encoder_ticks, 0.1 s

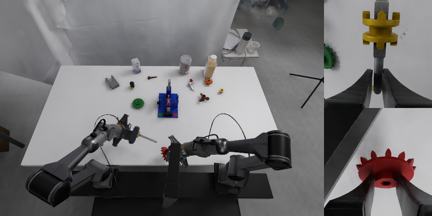R joints 87 80 -29 3 11 -56, 89 -15 76, 16 52 -84, 78 45 43, 26. L joints -26 58 -26 0 32 88, 205 201 99, 43 -19 -88, -80 37 -47, 10. Camera -173 38 927, 52 -2 -85, -1 -100 2
3033,2962,1721,2082,2177,1410,26,1753,2713,1753,2046,2412,3054,10

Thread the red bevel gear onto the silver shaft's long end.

3098,2947,1764,2187,2043,1461,0,1753,2713,1753,2046,2412,3054,0
